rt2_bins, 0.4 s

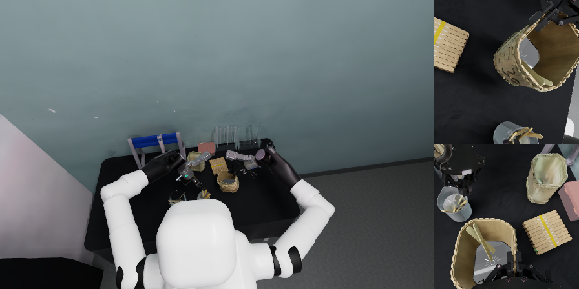R 508 -136 169, 21 64 -74, 97 -21 10, 3. L 445 25 114, -14 -46 -88, -82 -44 36, 7. Camera -111 -24 1213, 62 -4 -79, -8 -100 -1

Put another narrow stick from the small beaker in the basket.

0 128 128 128 128 128 128 255 148 125 187 128 128 128 255
